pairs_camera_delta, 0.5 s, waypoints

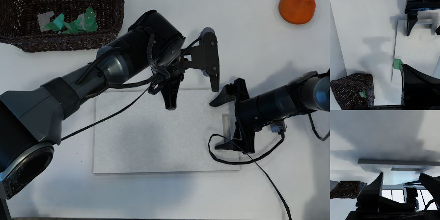R 120 32 857, -64 29 71, 6 94 -33, 95. L 14 -68 789, 11 18 98, 9 98 -19, 1. Camera 851, -3 -32 -95

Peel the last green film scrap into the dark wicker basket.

R: position x=+16 y=+16 z=+19 rotation rx=-2.4 ry=+5.3 rz=+0.3 grip=-1 | L: position x=-116 y=-107 z=-19 rotation rx=+12.4 ry=-0.9 rz=-0.5 grip=-1
